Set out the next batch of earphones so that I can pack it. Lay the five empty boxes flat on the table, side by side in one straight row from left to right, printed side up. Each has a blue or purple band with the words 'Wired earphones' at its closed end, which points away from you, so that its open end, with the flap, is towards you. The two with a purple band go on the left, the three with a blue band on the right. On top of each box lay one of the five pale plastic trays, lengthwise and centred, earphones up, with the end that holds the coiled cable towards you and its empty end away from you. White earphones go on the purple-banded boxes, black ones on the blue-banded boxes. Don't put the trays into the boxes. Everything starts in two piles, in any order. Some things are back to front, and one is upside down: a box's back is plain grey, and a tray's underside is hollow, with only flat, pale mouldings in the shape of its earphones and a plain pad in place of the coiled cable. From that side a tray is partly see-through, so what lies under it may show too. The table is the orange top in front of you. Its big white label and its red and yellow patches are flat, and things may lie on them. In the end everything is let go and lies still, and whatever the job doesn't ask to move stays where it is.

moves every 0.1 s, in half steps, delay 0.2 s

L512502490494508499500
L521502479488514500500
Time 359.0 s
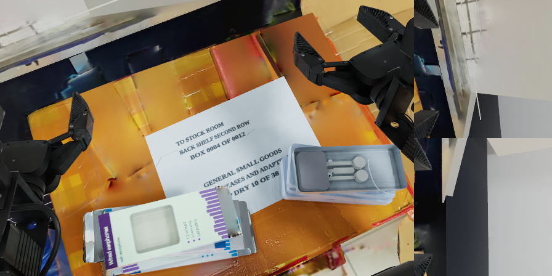C570 R544622348459525588591500542108e595651235 L439626318490528595599498511109e456653199

L527492469484520502500
L534492462482524501500
L525500453473524504500e320424502
L533502442465532503500e304398500
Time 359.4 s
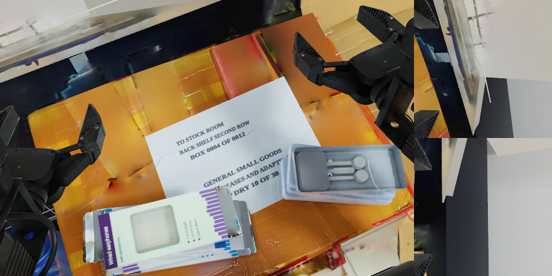C570 R544622348459525588591500542108e595651235 L446627313503537593600498498109e446650201

L539496429461538504500e291368490
L538494419457540506500e292340486
L536498416454540510495e310322489
L533504422454538512495e343318496
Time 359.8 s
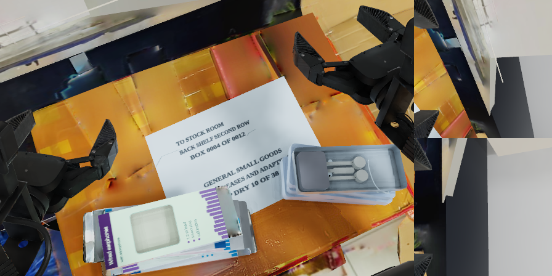C570 R544622348459525588591500542108e595651235 L455628307518549585598499480109e424636200

L525508441462532515495e391338511
L522506461473528516500
L529504464478528515500
L529502466480528515500
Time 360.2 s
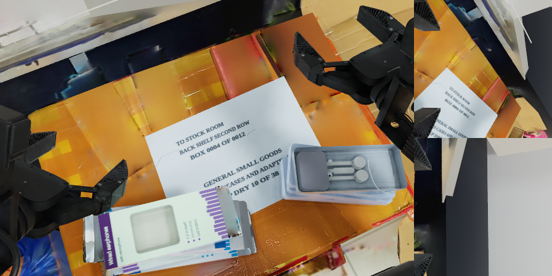C570 R544622348459525588591500542108e595651235 L463629294532571562590498456103e401609203

L529500470480528515500e488428559
L529500470480528515500e495432566
L525498469481528518500
L528498472483530520500
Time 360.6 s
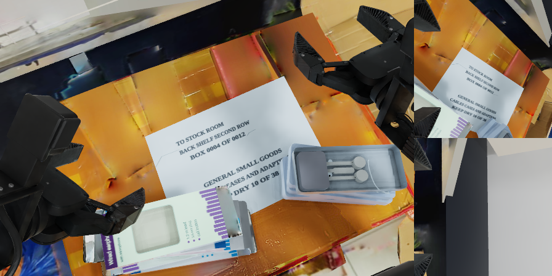C570 R544622348459525588591500542108e595651235 L470630285535583543579498438103e398595214

L528500474485530520500
L526502475485528520500
L524500475485528522500e527428566
L522500475485528522500e531416563
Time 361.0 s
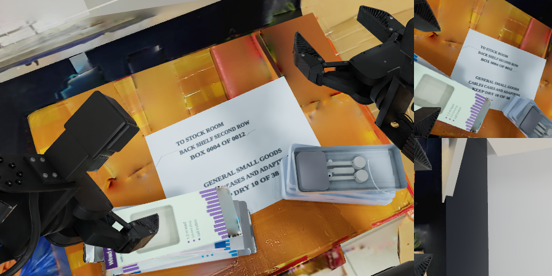C570 R544622348459525588591500542108e595651235 L476631279531592524563499423103e401584229

L517498478488528525500
L514500484491526523500
L507498491496516516500
L505498495498514514500
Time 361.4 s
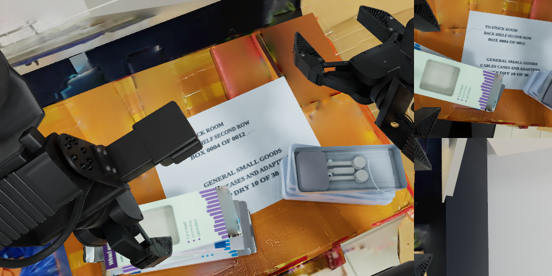C570 R544622348459525588591500542108e595651235 L481631273520598509546499411103e407569240

L510500489494516515500
L508498489496518516500
L503498496498512512500
L503498494496514512500
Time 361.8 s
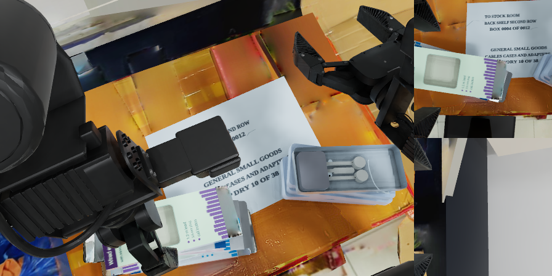C570 R544622348459525588591500542108e595651235 L483631271511599504536500407103e414559246

L506502489494518515500
L506500489497520518500
L501500492498512512500
L498498498501504504500
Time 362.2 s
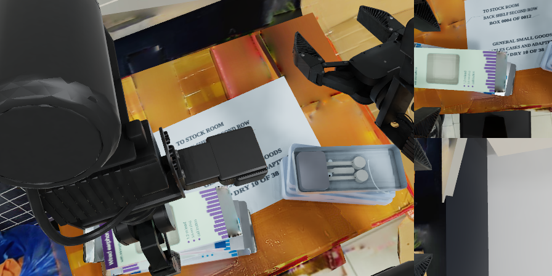C570 R544622348459525588591500542108e595651235 L485632269502600500526499403103e420552249

hold
hold
hold
hold
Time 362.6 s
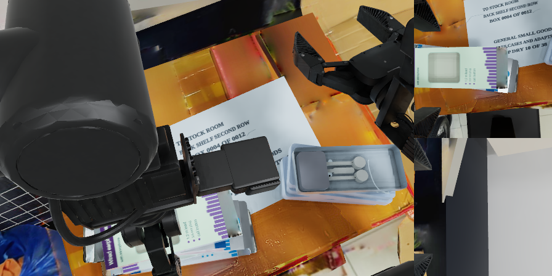C570 R544622348459525588591500542108e595651235 L485631269500600500524500403103e423550251

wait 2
L500526500
L498554500
L497572495
L499574496e503514508
L499548494e506490501
L495530493
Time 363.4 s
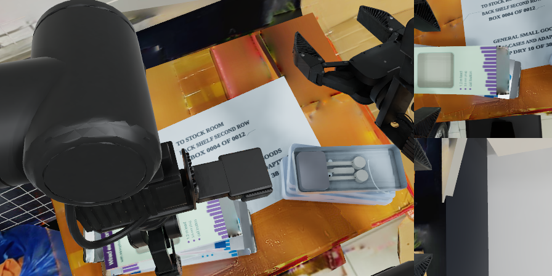C570 R544622348459525588591500542108e595651235 L485644270501600501525501403103e422554252

L498530500
L501524496498502502460
L501512494498500502460e510474497
L500504498498500500460e509470493
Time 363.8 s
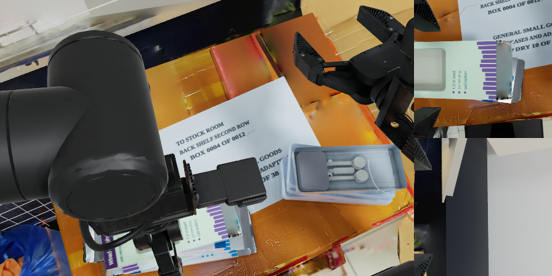C570 R544622348459525588591500542108e595651235 L484649269500600501524501403099e422553252

L494498501500500502460
L498500500500500500460
L500500500500500500460
L502500500500500500460
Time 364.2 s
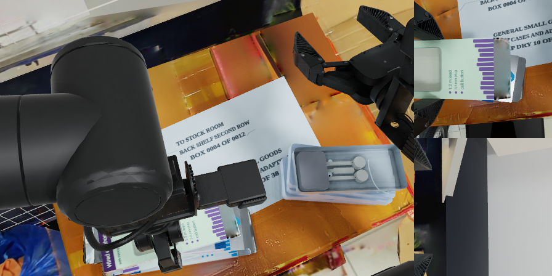C570 R544622348459525588591500542108e595651235 L484650269500600500524500403080e424550252

L502496500
L502492500
L502476502500502500490
L499464504e505462480
L499450518502510500490e503460478
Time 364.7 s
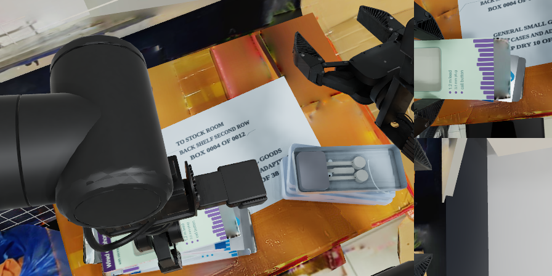C570 R544622348459525588591500542108e595651235 L484648269500600499523499403080e424549251

L494444525502518500490
L496446540502526498490
L497452548500532498490e484496482
L499466552500536498490e490476472
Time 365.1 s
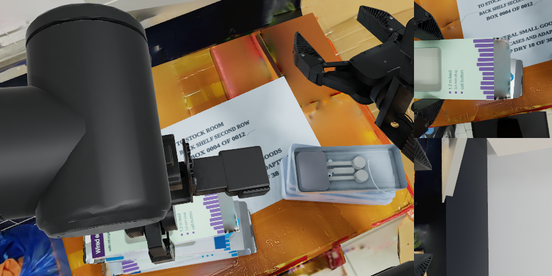C570 R544622348459525588591500542108e595651235 L483637275500600500512500401080e423544247

L487474563502536502490
L481492562499534504490
L482500568500532502490
L482510566498532500490
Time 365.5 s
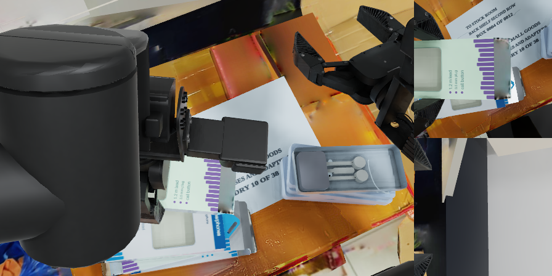C570 R544622348459525588591500542108e595651235 L483632287500600501483501401080e421543244

L484516566500532500490
L485526564500530500490
L488532559498532500490e498538526
L488538555498532500490e500544528
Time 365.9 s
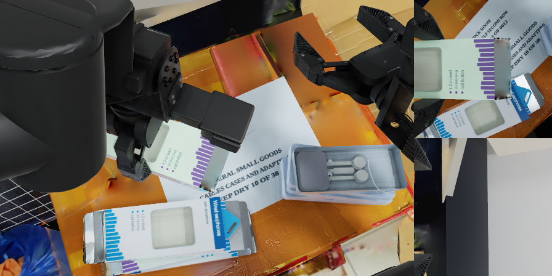C570 R544622348459525588591500542108e595651235 L480635300500600501458501409080e421545245

L490542553498532500490
L489544549498532500490
L487544547498532500490
L488546543498532502490
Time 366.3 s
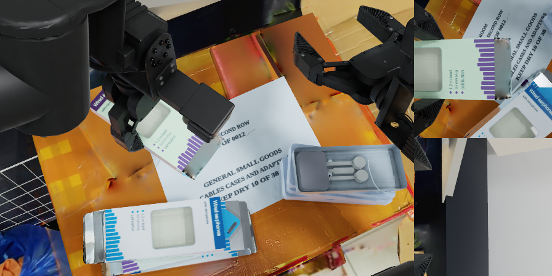C570 R544622348459525588591500542108e595651235 L479642310501600501436501423080e422552251

L490546541500532502490
L491546537500532500490
L491546535498532500490
L491546533498532500490
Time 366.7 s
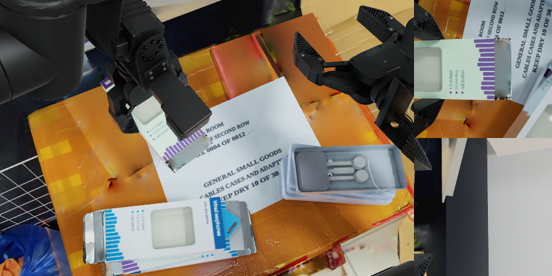C570 R544622348459525588591500542108e595651235 L478651318500600501418501442080e425559257

L493544531500532500490e524548528
L492542527500526500490
L499536522500520498490
L498524516500512500490
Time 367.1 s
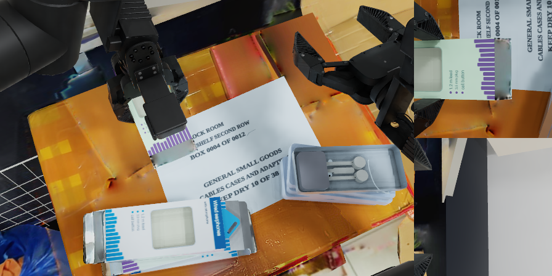C570 R544622348459525588591500542108e595651235 L476659323500600500407500464080e430566262

L498518514500506500490
L498518514500506500490
L498518512
L499516510500502500490
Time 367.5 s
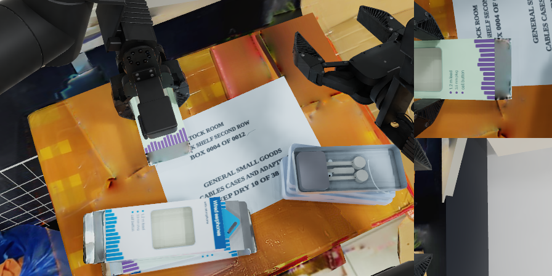C570 R544622348459525588591500542108e595651235 L476664326500600500404500472080e433570264

L497516508e502522502
L495516507e500524502
L499514506
L497512508
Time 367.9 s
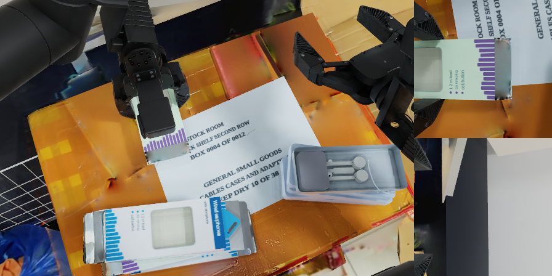C570 R544622348459525588591500542108e595651235 L476667327500600499404500473080e434573265

L499506506
L499502504
L499500504
L499500504
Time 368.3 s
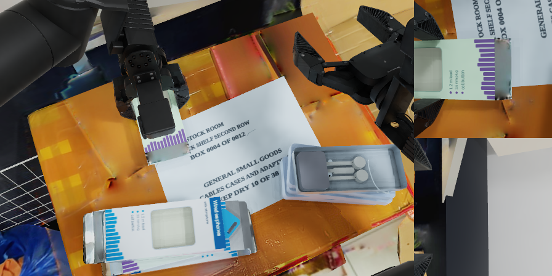C570 R544622348459525588591500542108e595651235 L476668327500600499404500473080e435575266

L499500504
hold
hold
hold
hold
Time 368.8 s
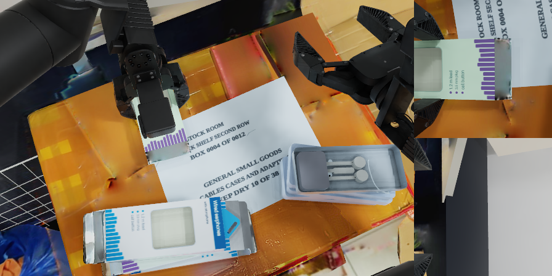C570 R544622348459525588591500542108e595651235 L476668327500600500404500473080e435576266

R503502490498494500500 L500514500
R507506481494490497500 L500528498498500500490
R518510474493488495500 L501532494
R519506468493482495500e563480497 L499528494
R525510465493482493495e578472495 L498518498498500500514
R535512471493484491495 L500510500498500500508e502518500
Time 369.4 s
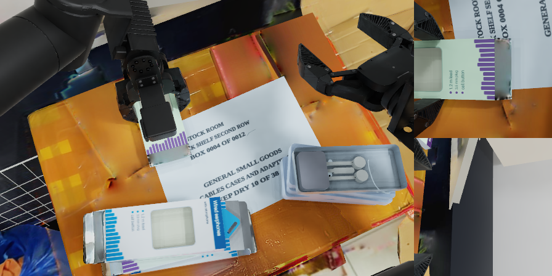C570 R543624341449530580585501553108e601649234 L476673327501600499404500473080e436578266

R527514466491482491494 L500502500498500500506e496514497
R527512466491482491495 L502496498
R523512465491482491495e583450484 L498484500
R523514467491482491500e592440477 L498476498
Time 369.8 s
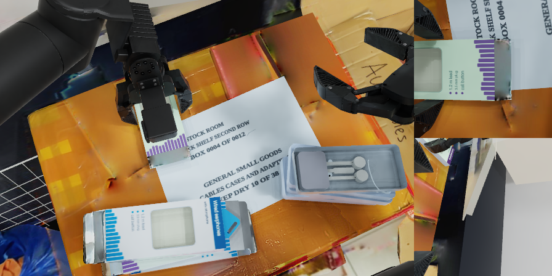C570 R548626334440538570576500565102e614643233 L476674327500600498404500473087e436580266

R531518470492482489500 L501466494500498500500
R525516467491480491500 L506462487498494498500
R523514467493480491500 L506462473496486497500
R523514467494480489500e556442476 L506462460494478497500
